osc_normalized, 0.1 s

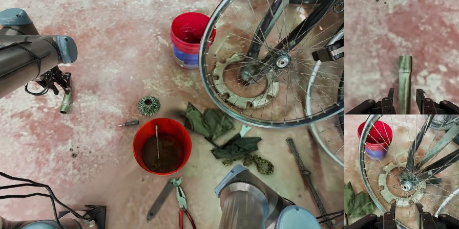R 379 -374 428, 47 0 -88, 31 -93 17, 34. L 530 429 64, -21 0 -98, 0 100 0, 40. Camera 78 5 765, 42 -4 -91, -5 -100 2

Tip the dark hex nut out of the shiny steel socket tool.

[0.000, 0.000, 0.000, 0.000, 0.000, 0.000, 0.21, -0.002, 0.001, 0.002, 0.000, 0.000, 0.000, 0.08]
